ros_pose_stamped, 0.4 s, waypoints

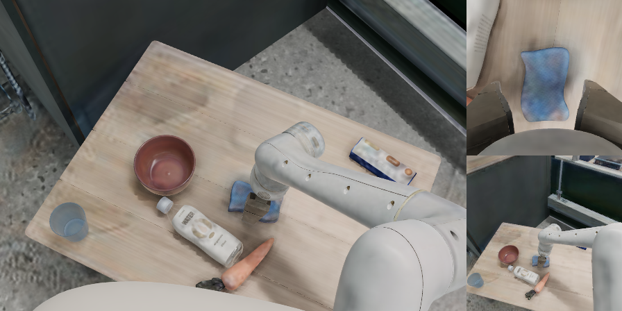R 583 3 42, 4 21 -98, 99 -16 1, 87. Camera 105 -13 1272, 42 6 -90, 13 -99 0
pose: {position: {x: 0.5827, y: 0.0029, z: 0.0417}, orientation: {x: -0.756, y: -0.646, z: -0.082, w: 0.067}}
gripper: {position: 0.0869}

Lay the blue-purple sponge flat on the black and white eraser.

pose: {position: {x: 0.5828, y: 0.0016, z: 0.0157}, orientation: {x: -0.757, y: -0.645, z: -0.080, w: 0.067}}
gripper: {position: 0.0880}
